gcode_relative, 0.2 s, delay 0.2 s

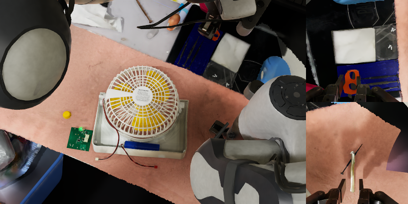R 396 -81 30, 0 0 -100, -30 -95 0, 27. L 665 42 35, -3 -2 -100, -97 23 2, 27. Camera 153 48 867, 34 8 -94, 32 -95 4

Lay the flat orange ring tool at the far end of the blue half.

T1 G91 G1 X0.0 Y0.0 Z0.0 A0.0 B0.0 C0.0 S28.1
T2 G91 G1 X0.6 Y1.1 Z0.0 A0.0 B0.2 C0.3 S0.2
